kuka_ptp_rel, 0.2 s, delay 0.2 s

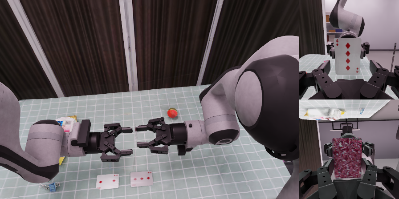R joints -4 15 1 -148 86 90 -27, 377 -17 194, -2 100 -2, -100 -2 0, 54. L joints 23 19 -18 -149 -84 95 120, 372 22 178, 2 -100 0, -100 -2 2, 78. Camera 9 -36 809, 66 -2 -75, -4 -100 -1

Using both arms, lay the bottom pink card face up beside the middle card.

R: PTP_REL {A1 0.01, A2 -0.19, A3 0.01, A4 -0.26, A5 0.30, A6 0.20, A7 0.15}
R: GRIP(53.1)
L: PTP_REL {A1 -0.45, A2 0.18, A3 -0.54, A4 0.05, A5 -0.91, A6 0.45, A7 0.15}
L: GRIP(78.0)
